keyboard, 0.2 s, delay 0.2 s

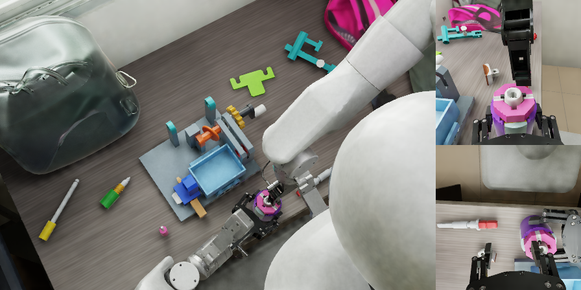R 152 1115 275, 13 99 -4, -82 8 -56, 57. L 105 1179 255, 69 28 67, 69 0 -72, 60. Camera 1220, 0 95 32, 100 0 0

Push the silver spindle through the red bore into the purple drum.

R> d9 f6 w4 k1 q8 l2 L> x41
